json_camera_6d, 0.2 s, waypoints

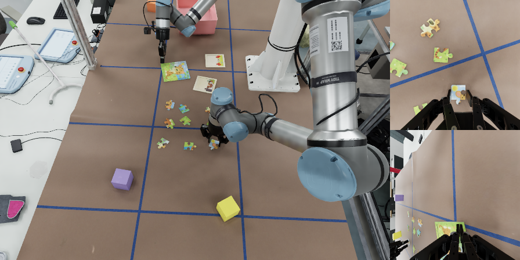R -182 -385 1461, -6 93 35, 5 -35 93, 5. L 89 54 1178, -2 56 83, 93 31 -19, 46. Camera 1017, 2 -56 -82
{"right": {"position": [-0.182, -0.385, 1.461], "rotation": [-0.997, -0.073, 0.030, 0.054, -0.351, 0.935], "gripper": 0.005}, "left": {"position": [0.089, 0.054, 1.178], "rotation": [0.367, -0.765, 0.529, 0.930, 0.313, -0.192], "gripper": 0.046}}

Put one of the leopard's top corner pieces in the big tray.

{"right": {"position": [-0.183, -0.382, 1.464], "rotation": [-0.997, -0.073, 0.029, 0.053, -0.351, 0.935], "gripper": 0.005}, "left": {"position": [0.088, 0.055, 1.180], "rotation": [0.365, -0.765, 0.531, 0.931, 0.313, -0.190], "gripper": 0.046}}
